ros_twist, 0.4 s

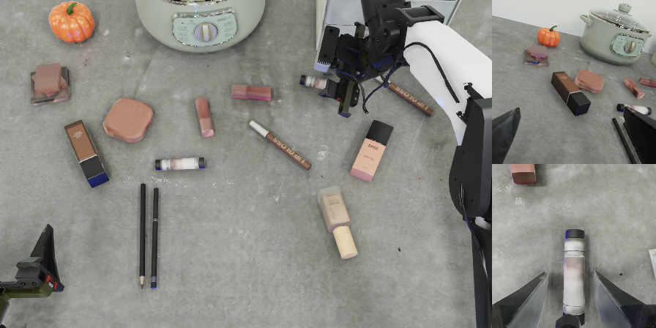R 555 -159 20, 30 41 -86, 94 -26 20, 38. L 237 281 123, 97 -12 -22, -6 -97 25, 89. Camera 21 -10 703, 48 0 -88, -1 -100 0

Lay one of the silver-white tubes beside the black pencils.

right_twist: {linear: {x: 0.002, y: 0.000, z: -0.004}, angular: {x: -0.01, y: 0.00, z: 0.00}}
right_gripper: {position: 0.000}
left_twist: {linear: {x: 0.000, y: 0.000, z: 0.000}, angular: {x: 0.00, y: 0.00, z: 0.00}}
left_gripper: {position: 0.089}
